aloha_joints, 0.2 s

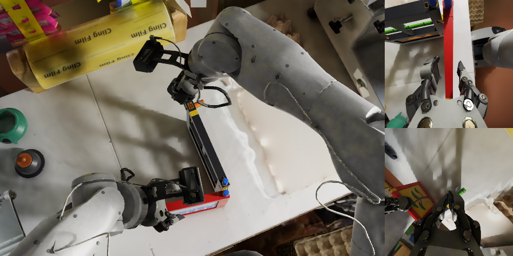R joints 48 -76 -55 -63 65 -23 64, 536 -100 188, 8 42 -90, 68 -69 -26, 0. L joints 117 70 -130 -112 -14 -37 -13, 318 -10 151, -9 -51 -85, -98 18 -1, 39. Camera 200 2 1063, 28 -12 -95, -39 -92 0
[2.048, 1.223, -2.265, -1.947, -0.252, -0.639, -0.231, 0.32, 0.846, -1.320, -0.968, -1.094, 1.129, -0.400, 1.115, 0.00]

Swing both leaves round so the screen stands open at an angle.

[2.059, 1.210, -2.279, -1.947, -0.252, -0.636, -0.250, 0.33, 0.882, -1.317, -0.973, -1.155, 1.103, -0.406, 1.091, 0.00]
